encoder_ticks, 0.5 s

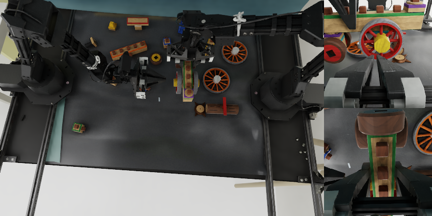R joints -8 7 10 -1 73 80, 51 -89 147, 1 -1 -100, 5 -100 1, 31. L joints 0 24 50 0 -73 1, 4 -3 109, 1 -100 -2, -100 -1 0, 2. Camera -307 -14 811, 27 1 -96, 7 -100 1
1962,2123,2166,2040,2881,2954,31,2049,2324,2612,2046,1218,2056,2

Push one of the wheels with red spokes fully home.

1960,2120,2163,2029,2879,2979,0,2040,2326,2588,2040,1230,2057,1
